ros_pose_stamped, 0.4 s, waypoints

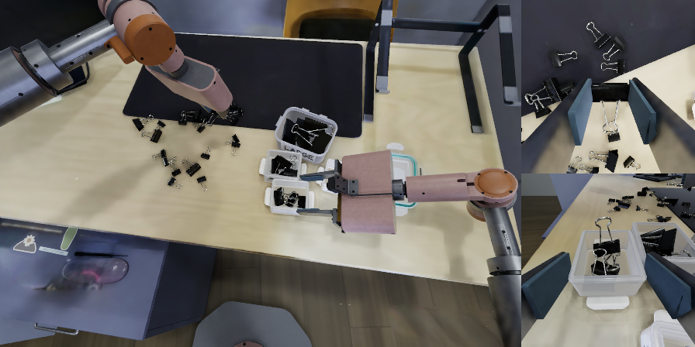R 480 -126 45, 0 90 -44, 100 0 1, 64. L 650 85 70, 20 -16 -97, -40 -92 8, 31. Camera 293 -95 569, 39 11 -91, 13 -99 -6
right_pose: {position: {x: 0.4799, y: -0.1265, z: 0.0446}, orientation: {x: -0.599, y: -0.600, z: -0.377, w: 0.373}}
right_gripper: {position: 0.0641}
left_pose: {position: {x: 0.6496, y: 0.0850, z: 0.0697}, orientation: {x: 0.972, y: -0.196, z: 0.113, w: 0.062}}
left_gripper: {position: 0.0311}

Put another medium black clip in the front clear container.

right_pose: {position: {x: 0.4792, y: -0.1277, z: 0.0428}, orientation: {x: -0.599, y: -0.601, z: -0.375, w: 0.373}}
right_gripper: {position: 0.0593}
left_pose: {position: {x: 0.5698, y: 0.0285, z: 0.0861}, orientation: {x: 0.987, y: 0.084, z: 0.059, w: 0.122}}
left_gripper: {position: 0.0261}
